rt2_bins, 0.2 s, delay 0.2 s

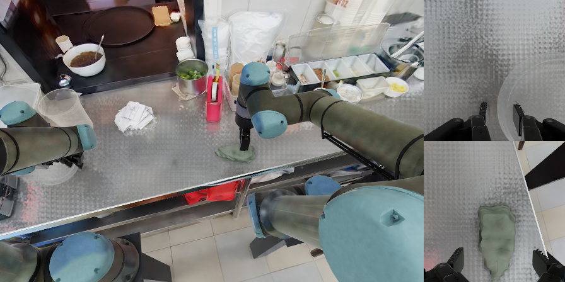R 294 -186 104, -1 0 -100, -95 30 1, 87. L 388 452 23, 0 0 -100, 30 95 0, 36. Camera -123 32 808, 52 -13 -84, -24 -97 0

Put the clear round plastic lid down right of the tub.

0 128 128 128 128 128 128 0 128 128 128 128 128 128 254
